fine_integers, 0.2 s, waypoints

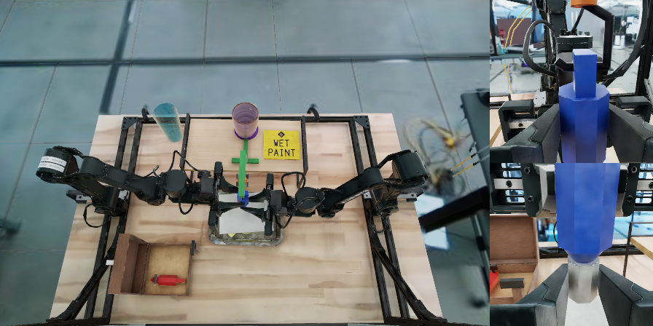R -40 2 186, 7 100 0, 100 -7 0, 20. L -39 11 245, -6 -100 0, -100 6 1, 32. Camera -300 -7 1038, 42 1 -91, 0 -100 -1
-3989,235,18619,-12634,-11776,-12541,1993,-3887,1121,24463,11712,-12311,11559,3187

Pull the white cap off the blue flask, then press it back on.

-3988,245,17922,-12650,-11789,-12539,0,-3805,1133,24536,11734,-12272,11534,0
